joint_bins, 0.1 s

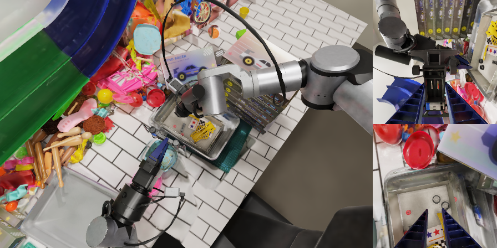R joints -66 -46 68 -75 -54 57 -35, 532 -201 76, 46 0 -89, -2 -100 -1, 27. L joints -42 34 -45 -60 158 54 -62, 446 -32 213, 17 -98 0, 0 0 -100, 36. Camera 310 38 771, 22 -26 -94, -76 -66 1

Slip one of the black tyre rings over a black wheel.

128 130 128 132 129 128 128 63 128 128 128 128 128 128 128 0
